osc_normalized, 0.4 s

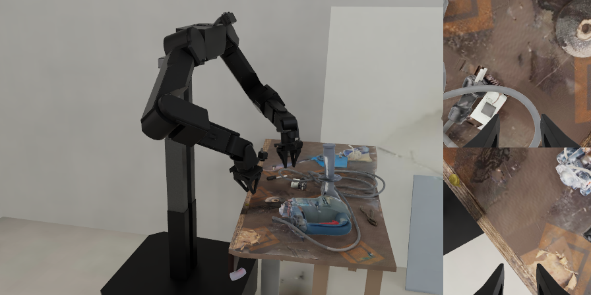R 375 -276 130, 16 22 -96, 87 -48 3, 27. L 461 42 108, 14 -23 -96, -82 -57 1, 33. Base. Camera 692 -1632 792, -28 90 -34, 95 30 0

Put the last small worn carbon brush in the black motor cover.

[-0.154, -0.522, 0.014, 0.090, -0.023, -0.185, 0.42, 0.129, -0.585, -0.034, -0.069, -0.034, 0.074, 0.32, 0.000, 0.000, 0.000]
